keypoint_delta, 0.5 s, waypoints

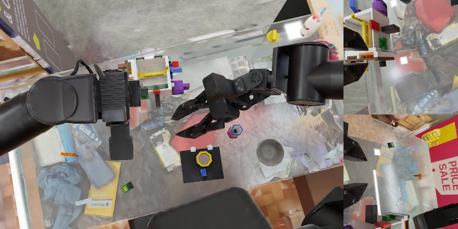R 20 870 148, -74 61 -29, -24 16 96, 39. L -106 817 232, -2 94 34, -100 0 -4, 22. Camera 961, 0 98 20, 100 0 0

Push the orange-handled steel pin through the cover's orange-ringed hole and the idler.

R500500500501499496499501504 L410521453557497519554494470
